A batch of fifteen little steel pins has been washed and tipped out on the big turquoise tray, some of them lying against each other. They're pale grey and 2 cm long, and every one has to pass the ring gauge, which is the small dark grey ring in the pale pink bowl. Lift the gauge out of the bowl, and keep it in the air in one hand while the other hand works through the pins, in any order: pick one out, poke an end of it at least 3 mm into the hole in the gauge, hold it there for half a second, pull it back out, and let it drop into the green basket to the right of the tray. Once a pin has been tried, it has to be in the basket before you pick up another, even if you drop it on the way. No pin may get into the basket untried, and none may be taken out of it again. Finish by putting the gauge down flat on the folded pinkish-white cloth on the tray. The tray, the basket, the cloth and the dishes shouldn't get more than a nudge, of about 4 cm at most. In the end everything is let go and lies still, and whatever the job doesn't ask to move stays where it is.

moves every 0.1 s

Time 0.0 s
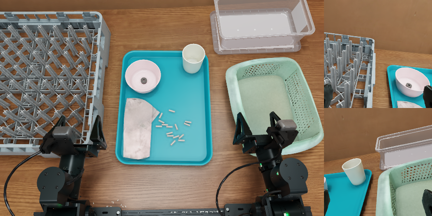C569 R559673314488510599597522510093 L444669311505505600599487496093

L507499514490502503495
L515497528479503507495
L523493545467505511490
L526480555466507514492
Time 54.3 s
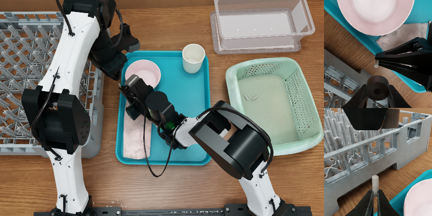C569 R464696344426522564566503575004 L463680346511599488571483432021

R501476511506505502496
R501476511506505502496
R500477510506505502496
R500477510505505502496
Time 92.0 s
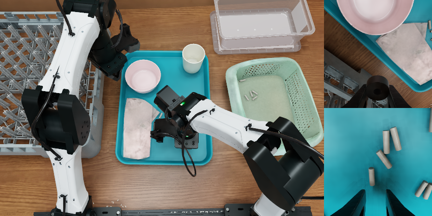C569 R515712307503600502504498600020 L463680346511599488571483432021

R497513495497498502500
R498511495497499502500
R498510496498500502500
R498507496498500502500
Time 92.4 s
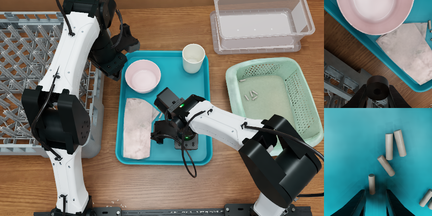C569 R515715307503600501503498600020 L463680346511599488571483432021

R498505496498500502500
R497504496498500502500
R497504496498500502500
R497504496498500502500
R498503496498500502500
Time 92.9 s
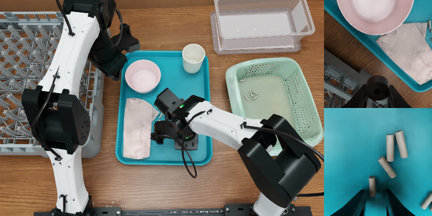C569 R515715307503600501503499600020 L463680346511599488571483432021

R498502496
R498502497
R498502497
R499502497
R499501497
R499501497
R499501498
R499501498
R499501497
R499501498
R499501498
R499501498499500501479
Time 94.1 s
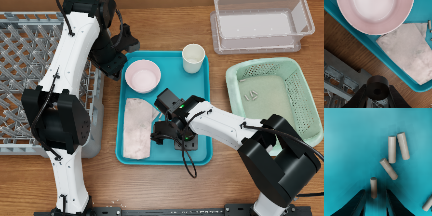C569 R514716306501600500503500600012 L463680346511599488571483432021

R499501498499500501479
R501501499499500500495
R502501499
R502501499
R502501499
R500497501501500501496
R499492502502500502496
R497485504504500504496
R495477506506500506496
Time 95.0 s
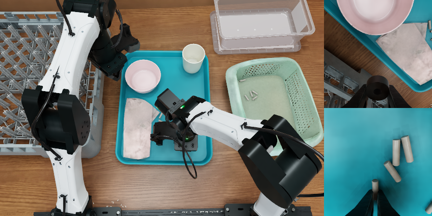C569 R514716306500600499503501600004 L463680346511599488571483432021

R493464510508502507496
R492453514510503507496
R481453525517510516496
R468455539525517526496
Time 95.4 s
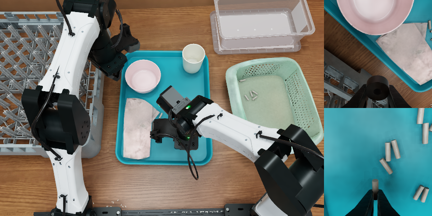C569 R510708309488599509506492599004 L463680346511599488571483432021

R464461542526523533496
R472470534521525534496
R474475530516525535496
R475475530514524537496
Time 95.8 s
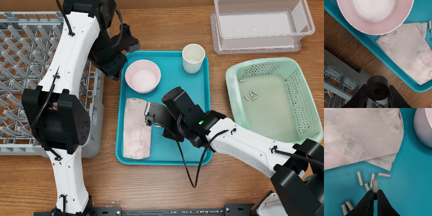C569 R496701321455580540533473591004 L463680346511599488571483432021

R474474531512523539496
R475475531510521541496
R475482531506518541496
R476492530502515540496
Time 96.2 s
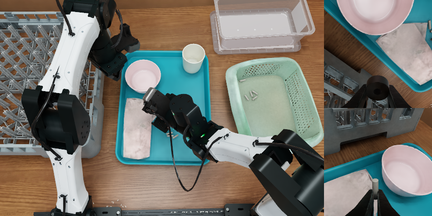C569 R485692332432541562559479578004 L463680346511599488571483432021

R469497533500512535496
R462499536499509531496
R455495537498507521496
R452486536499506514496
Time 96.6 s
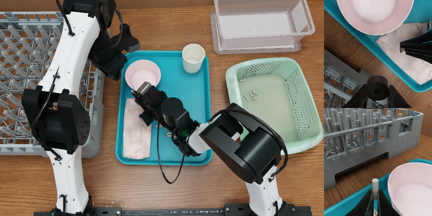C569 R472697340427523564565496576004 L463680346511599488571483432021

R464474527501506510496
R477471520502507507496
R490476516501507505496
R495478515501507505496
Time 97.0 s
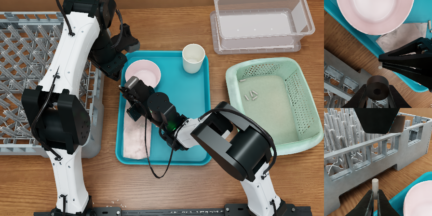C569 R465696342426522563564499576004 L463680346511599488571483432021

R498478515502507505496
R498478515503507505496
R498478515503507505496
R498478514503507505496
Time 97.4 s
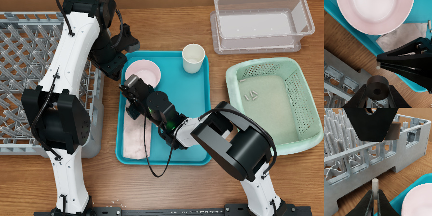C569 R464694344427520565566499575004 L463680346511599488571483432021

R499482511502506504496
R500488507501504503496
R500491504
R500493502
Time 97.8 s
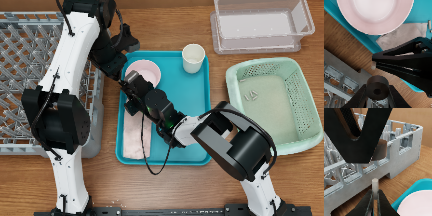C569 R465692346429518568569500572004 L463680346511599488571483432021

R499494500
R499494500
R499494499
R499495499
R499495499
R499495500
R499496500
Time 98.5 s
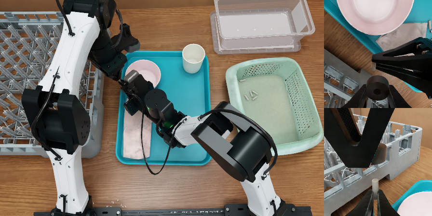C569 R464691346429518568570500572004 L463680346511599488571483432021

R499497500
R500499499
hold
hold
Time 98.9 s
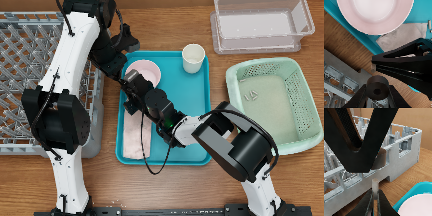C569 R464690346429517569570500572004 L463680346511599488571483432021

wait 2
R502499500503499496496
R504497500506499492496
R504494500508498490496
R504492500509498490496
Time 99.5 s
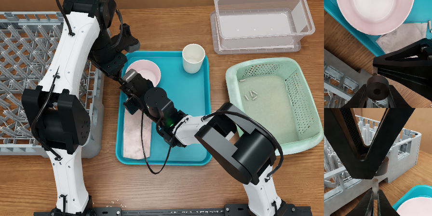C569 R465688346429518568569494572004 L463680346511599488571483432021

R503494500507499493496
R503496501505500496496
R503498501503500497496
R503497500
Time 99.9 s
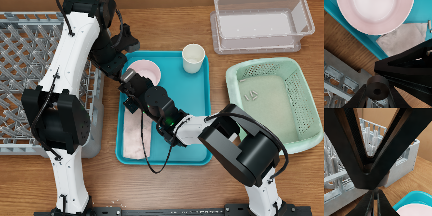C569 R465686346429517569568489573004 L463680346511599488571483432021

R502494500502500499496
R500493500503500500496
R500497500
hold
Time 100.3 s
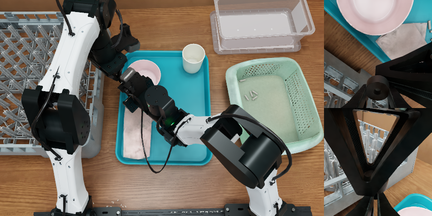C569 R465684346429516569568488573004 L463680346512599488571483432021

hold
hold
hold
hold
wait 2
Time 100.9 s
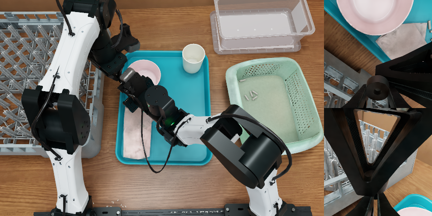C569 R465684346429516569567487573004 L463680346512599488571483432021

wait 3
R500504499499500499496
R501508499497500498496
R501512498496500496496
R502517498494500495496
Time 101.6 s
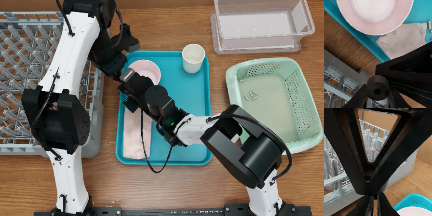C569 R465685346429517569567486573004 L463680346511599488571483432021

R503521497493500493496
R503522497493500493496
R526515498490502491496
R549508498487505490496
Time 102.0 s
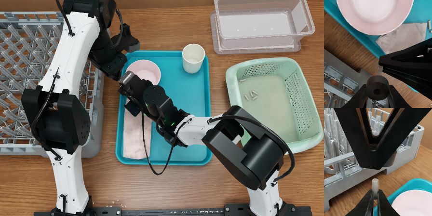C569 R468690344432530567566487574004 L463680346511599488571483432021

R573499499484508489496
R586496502483510488496
R589500500482510487496
R587502497482510487496
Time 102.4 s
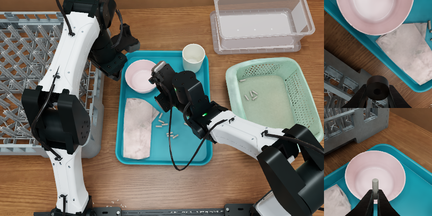C569 R495686345446551567574490567004 L463680346511599488571483432021

R586504495483510487496
R585503495484510487496
R584501495484510486496
R583497498486511486496
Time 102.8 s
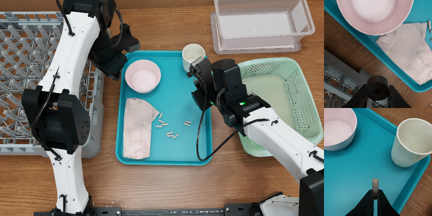C569 R525686343467572561581490557004 L463680346511599488571483432021

R581488502489511487496
R582487502490511487496
R583488502490512485496
R584490501490512484496
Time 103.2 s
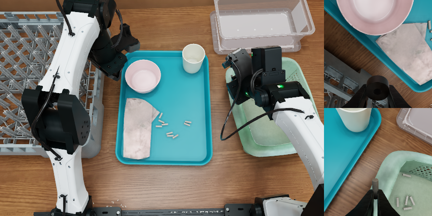C569 R552681343486582555587485546004 L463680346511599488571483432021

R577493500491511484496
R571498499491510485496
R531518493488502490514
R497534489485495494511
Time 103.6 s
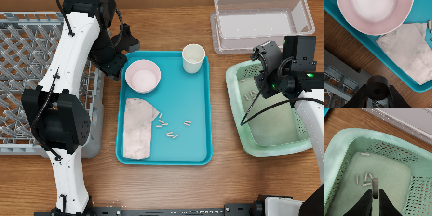C569 R570677343502585553589475538007 L463680346511599488571483432021

R487534488486494497507
R492528489488496499500
R501522489490500499500
R503522489490501500500
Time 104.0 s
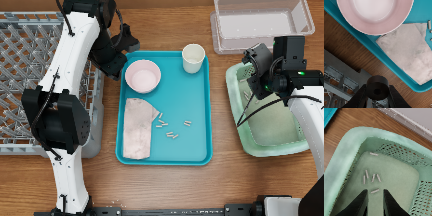C569 R566680343500587550586475545015 L463680346511599488571483432021

R503521489491501500500
R502521489491501500500
R502517491493501500500
R502512493495501500500
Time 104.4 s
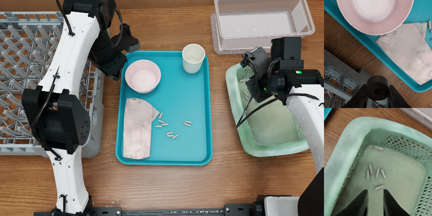C569 R566684341500590544586478546015 L463680346511599488571483432021

R502507496
R501503498
R501502499
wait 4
R486501492497490495500
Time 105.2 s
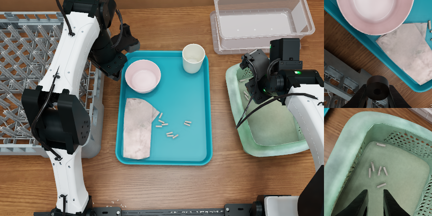C569 R566686340500591542586478547015 L463680346511599488571483432021

R472502485493480490500
R453501478491466486500
R443498476490457484500
R439499477491451484500
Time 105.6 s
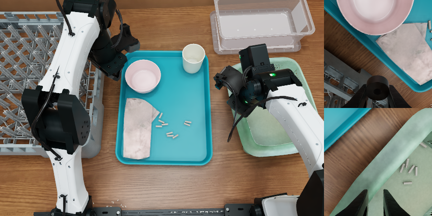C569 R553689330500596528566479572015 L463680346511599488571483432021

R438499481492449486500
R437507481493448489500
R435515480492447492500
R434525478491447494500
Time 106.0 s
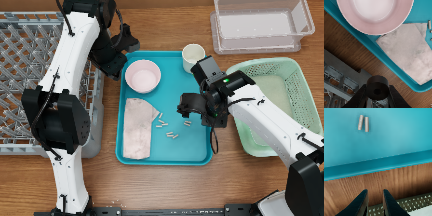C569 R530696319502599512507487599015 L463680346511599488571483432021

R433530477490446496500
R438533479490451499500
R442533482491456503500
R459525492495471505500
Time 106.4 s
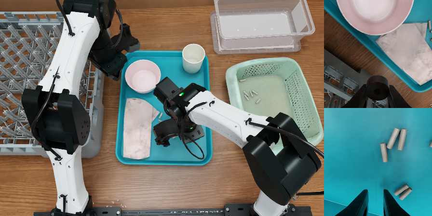C569 R514710310506600500458502591015 L463680346511599488571483432021

R474517498498484506500
R483509503500493506500
R488508501499496505500
R491509498498497503500
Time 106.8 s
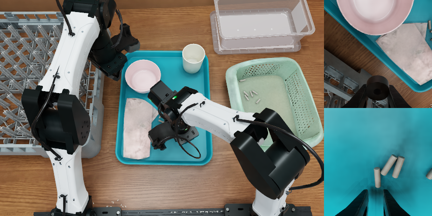C569 R511714311504600501451501587015 L463680346511599488571483432021

R493509497498498503500
R494506497499498503500
R494503497499499503500
R493501497499499503500
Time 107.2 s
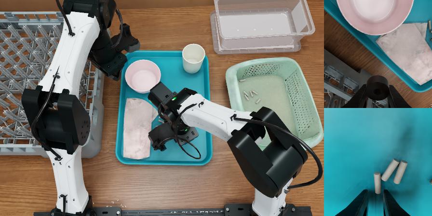C569 R511716311503600501450501587015 L463680346511599488571483432021

R493501497499499503500
R493501497499499503500
R493501497499499503500
R494501497499499503500
R494501497499499502500
R495501497
R495501497
R495501497
R495501497
R496501497
R496501497
R496501497
R496501497
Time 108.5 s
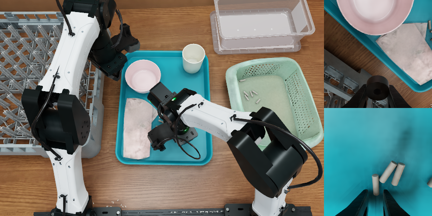C569 R510716311502600501450500587015 L463680346511599488571483432021

R497501497
R497501497
R497501497
R497501497
R497501497
R498501497
R498501497
R498501497
R498501497
R498501497
R498501497
R498501498
R498501498
R498501498
R499501498
R499501498
R499501498498500501485
R499501498498500501485
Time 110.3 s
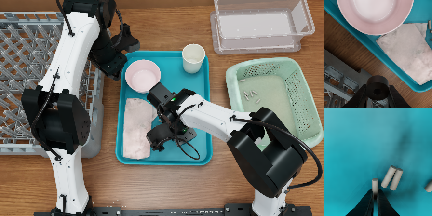C569 R509716311501600500450500586004 L463680346511599488571483432021

hold
R502501499
R502501499
R500496501501500500496
R499492503502500502496
R497485505504500504496
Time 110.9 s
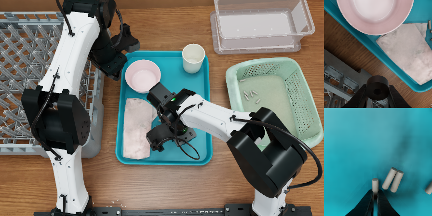C569 R508716311500600500449500586004 L463680346511599488571483432021

R496477508507500505496
R495464510508503506496
R495452512510505507496
R487451521516516515496
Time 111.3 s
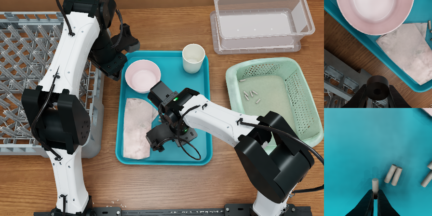C569 R507711310495600501450497587004 L463680346511599488571483432021

R477454531522526524496
R477462532521533530496
R484472525515536530496
R486477523511537532496
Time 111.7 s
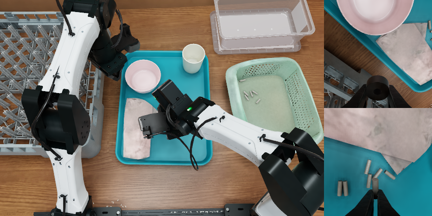C569 R497703319467590528481465592004 L463680346511599488571483432021

R486477524508537535496
R486475525505535538496
R486474525503534540496
R487475524501531542496
